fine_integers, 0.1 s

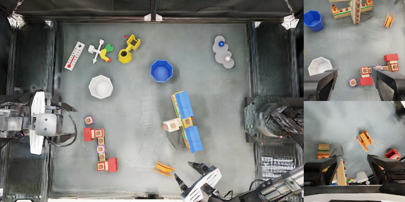R -185 -111 101, 27 46 -85, -57 79 24, 56. L -12 231 269, -1 -58 -82, -100 0 0, 56. Camera -8 10 864, 10 -1 -100, 1 -100 1
-18469,-11094,10072,-7392,25785,5266,5638,-1182,23062,26878,18643,-18686,5897,5604

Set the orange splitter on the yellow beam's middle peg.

-19833,-10106,9739,-10485,23794,5402,5652,-532,23687,27157,18774,-18756,5867,5654
